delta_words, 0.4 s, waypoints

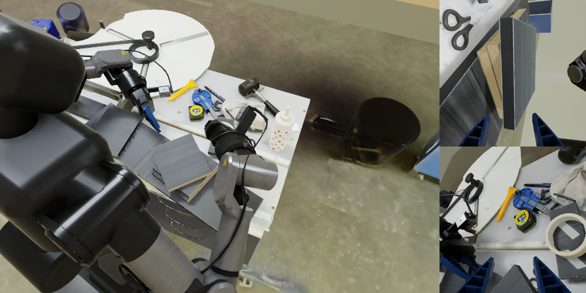R -10 704 515, -24 50 83, 77 62 -14, 38. L -219 814 593, 56 31 -77, 14 -95 -28, 40. Camera 926, 0 85 53, 100 0 0

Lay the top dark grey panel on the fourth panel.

R right 0 tipaway 0 close 1 L right 32 down 21 near 61 ccw 1 close 1
